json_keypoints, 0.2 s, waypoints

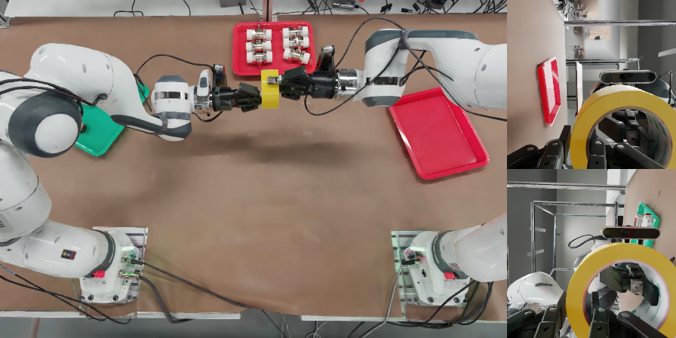R 443 -2 315, 2 100 1, 1 1 -100, 25. L 457 8 226, 2 -100 0, 0 0 100, 19. Camera -53 32 1047, 32 2 -95, 0 -100 -2
{"right": {"points": [440.7, -121.5, 314.0, 442.8, -1.7, 337.6, 443.2, -1.4, 292.3]}, "left": {"points": [454.2, 127.6, 226.2, 456.6, 7.6, 245.2, 456.4, 7.7, 206.1]}}

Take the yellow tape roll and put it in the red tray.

{"right": {"points": [439.8, -121.4, 315.0, 441.1, -1.6, 326.8, 441.0, -1.3, 306.8]}, "left": {"points": [452.8, 126.6, 228.5, 454.5, 6.6, 238.3, 454.5, 6.6, 218.3]}}
